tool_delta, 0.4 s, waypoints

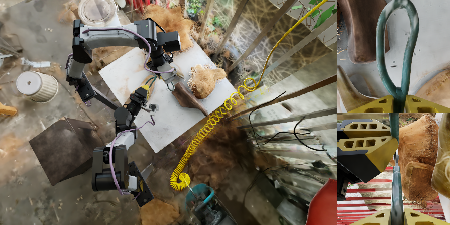R -101 745 257, 50 3 86, 0 100 -3, 9. L -22 737 314, 20 92 -32, -85 0 -53, 9. Camera 912, 0 98 19, 100 0 0

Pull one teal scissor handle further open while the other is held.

R497501502501501500491 L498500500500500501491
